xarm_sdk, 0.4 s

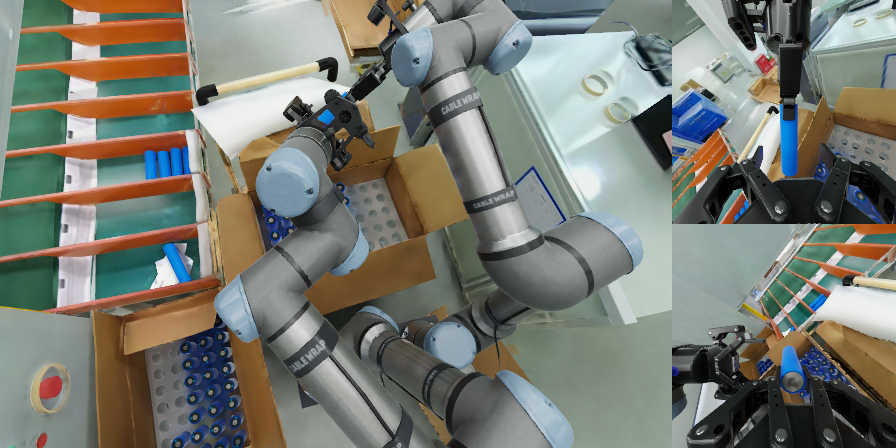R 538 36 552, -19 73 -65, 71 -36 -61, 35. L 492 88 546, 71 -36 -61, -68 -59 -44, 88. Camera 96 220 1083, 32 -18 -93, -23 -97 11
right.set_servo_cartesian([537.6, 36.2, 551.8, -137.1, -26.6, 40.3])
right.set_gripper_position(344)
left.set_servo_cartesian([492.4, 87.9, 546.3, -144.2, -41.7, -74.5])
left.set_gripper_position(850)

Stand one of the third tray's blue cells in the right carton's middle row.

right.set_servo_cartesian([537.6, 36.1, 552.0, -137.0, -26.7, 40.3])
right.set_gripper_position(0)
left.set_servo_cartesian([530.8, 132.9, 541.3, -151.0, -41.3, -65.2])
